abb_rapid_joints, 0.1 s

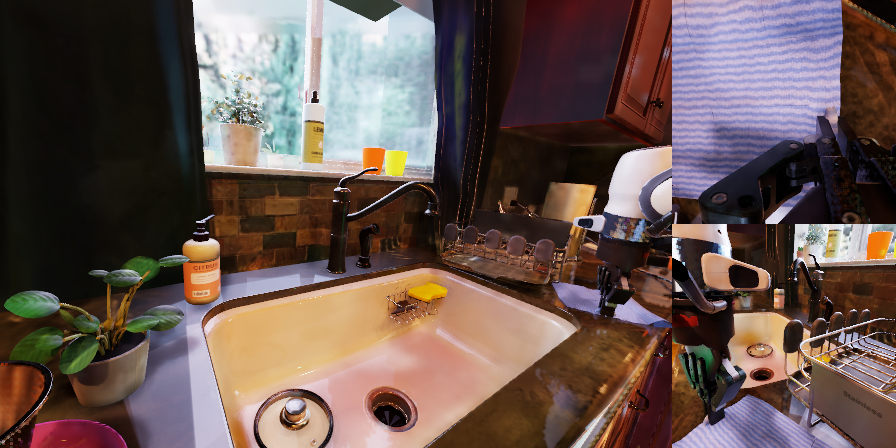R joints -7 -19 -42 -170 -41 156 -38, 244 -217 16, -1 -10 -100, -45 89 -8, 9. Camera 119 609 281, 82 -54 -20, -54 -84 7
MoveAbsJ [-7.4,-18.7,-41.9,-170.4,-41.3,155.6,-37.7], vmax, fine, tool0;
g_MoveTo 8.8;

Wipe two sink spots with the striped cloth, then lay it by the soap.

MoveAbsJ [-6.1,-20.0,-40.8,-170.1,-37.8,152.6,-35.0], vmax, fine, tool0;
g_MoveTo 0.6;
